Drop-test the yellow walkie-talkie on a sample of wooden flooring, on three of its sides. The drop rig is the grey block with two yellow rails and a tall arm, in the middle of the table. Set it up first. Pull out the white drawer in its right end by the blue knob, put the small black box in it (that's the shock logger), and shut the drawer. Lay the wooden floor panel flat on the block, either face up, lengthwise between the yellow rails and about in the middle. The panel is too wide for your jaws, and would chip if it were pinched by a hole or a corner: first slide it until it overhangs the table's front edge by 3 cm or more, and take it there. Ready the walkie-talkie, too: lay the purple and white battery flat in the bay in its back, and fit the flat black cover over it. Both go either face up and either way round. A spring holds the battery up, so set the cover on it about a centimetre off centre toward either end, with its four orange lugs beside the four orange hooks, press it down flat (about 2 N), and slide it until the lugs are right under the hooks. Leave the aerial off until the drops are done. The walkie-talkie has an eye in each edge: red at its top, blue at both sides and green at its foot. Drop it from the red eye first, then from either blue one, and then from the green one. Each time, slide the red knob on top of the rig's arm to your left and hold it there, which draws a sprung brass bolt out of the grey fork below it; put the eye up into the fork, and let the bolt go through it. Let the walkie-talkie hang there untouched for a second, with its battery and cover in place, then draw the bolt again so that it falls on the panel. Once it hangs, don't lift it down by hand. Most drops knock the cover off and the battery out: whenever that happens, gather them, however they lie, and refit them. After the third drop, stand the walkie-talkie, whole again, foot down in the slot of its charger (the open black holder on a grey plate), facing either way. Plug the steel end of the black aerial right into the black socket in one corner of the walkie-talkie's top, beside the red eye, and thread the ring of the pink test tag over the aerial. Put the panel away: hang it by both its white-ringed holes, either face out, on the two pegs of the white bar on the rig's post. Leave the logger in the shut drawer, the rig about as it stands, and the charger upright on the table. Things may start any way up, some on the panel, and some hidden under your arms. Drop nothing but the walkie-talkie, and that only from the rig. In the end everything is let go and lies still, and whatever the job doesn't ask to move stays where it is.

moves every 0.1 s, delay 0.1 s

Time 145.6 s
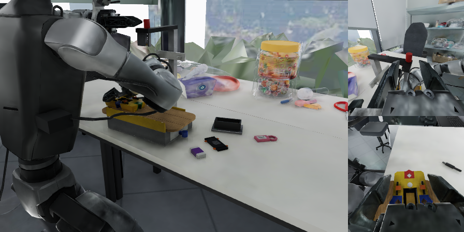C523 R453571460428552547554498584077e496545394 L477515440595503470471496405041e390527468

R499507500
R500505499
R500505498498500500460
R500505498498500500460
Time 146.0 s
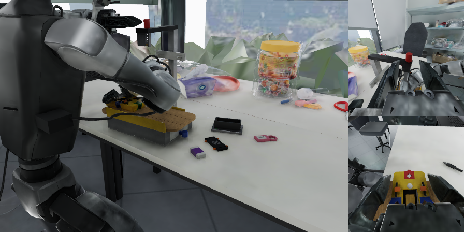C523 R453572461428551547554498584070e495546394 L477515440595503470471496405041e390527468

R500505498498500500460
R501505498498500500460
R501505498498500500460
R500505499
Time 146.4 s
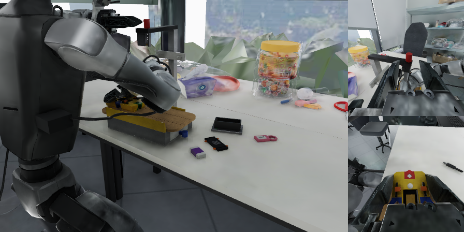C523 R453572461428551547553498585064e495546394 L477515440595503470471496405041e390527468

R501505499
R501505499
R501505498
R501505498
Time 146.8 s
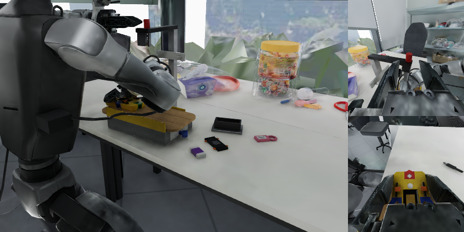C523 R453572461428551547553498585064e495545394 L477515440595503470471496405041e390527468

R501505498
R501505498
R501505498
R501505498
R501505498
R501505498
R501505498
R501505498
R502499497
R504492496
R505486496
R505480497
R509482493
R517488488
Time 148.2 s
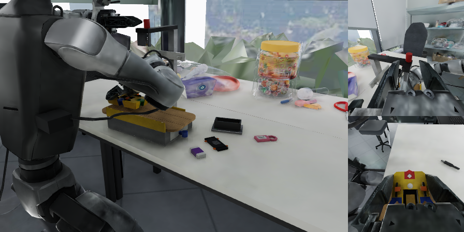C523 R455569459430554546554499584064e497544393 L477515440595503470471496405041e390527468

R522493485502500501490
R521492485503499502490
R521492485504498502490
R522493485504498502490
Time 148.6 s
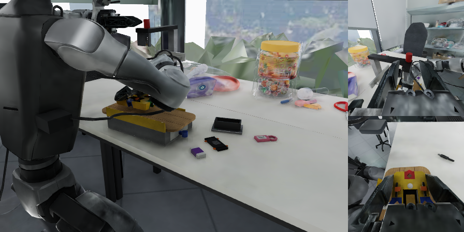C523 R464569454430554547555500583064e500542387 L477515440595503470471496405041e390527468

R524494485503499501490
R525495485
R526495486
R526495486
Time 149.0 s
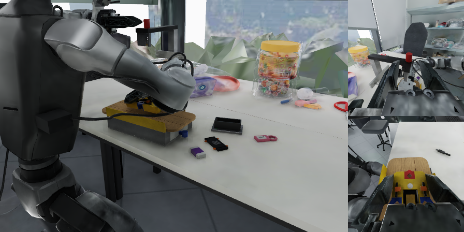C523 R472569448429553546554499584064e501540380 L477515440595503470471496405041e390527468

R527495485503500501490
R526495485503501501490
R518495491
R515496493
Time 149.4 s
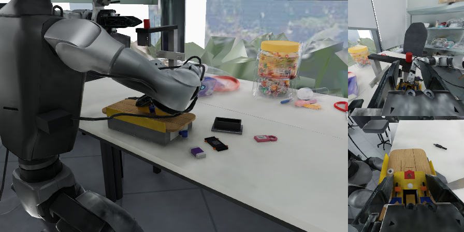C523 R481569442429552547555499584064e502539375 L477515440595503470471496405041e390527468

R515498493
R517499491
R515499493
R512499494
